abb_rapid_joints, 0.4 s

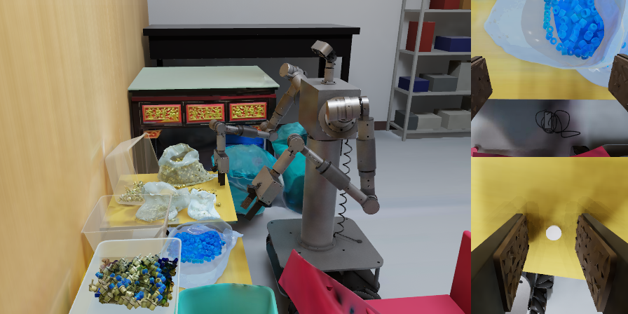R joints 120 -98 -91 -85 18 107 13, 415 -252 20, 0 0 -100, 18 -98 0, 30. L joints 93 112 -87 -137 8 95 -13, 372 454 210, 58 3 -81, 3 -100 -1, 78. Camera 552 1775 902, -10 -93 -34, -99 10 0
T_ROB_R: MoveAbsJ [120.1,-97.6,-91.1,-84.7,17.9,106.6,13.1], vmax, fine, tool0;
T_ROB_R: g_MoveTo 29.7;
T_ROB_L: MoveAbsJ [93.1,111.7,-87.2,-137.0,7.6,94.6,-12.7], vmax, fine, tool0;
T_ROB_L: g_MoveTo 78.0;

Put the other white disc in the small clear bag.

T_ROB_R: MoveAbsJ [120.2,-97.8,-91.4,-83.6,17.7,106.1,13.0], vmax, fine, tool0;
T_ROB_R: g_MoveTo 27.9;
